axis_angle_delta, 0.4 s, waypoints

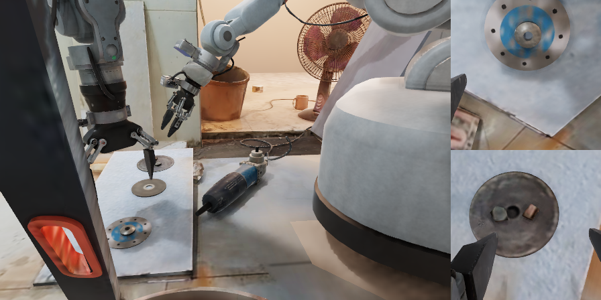R 485 79 153, 35 42 -84, 84 -54 8, 66. L 332 368 137, -6 -3 -100, -29 -96 4, 101. Camera -50 672 379, 47 -81 -34, -87 -50 0

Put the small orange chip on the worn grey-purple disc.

right position: -0.7 -0.5 2.6; rotation: 1.00 -0.07 0.07 0.8; gripper: 8.0
left position: 0.0 -0.1 0.0; rotation: 0.40 0.24 -0.88 0.4; gripper: 10.1
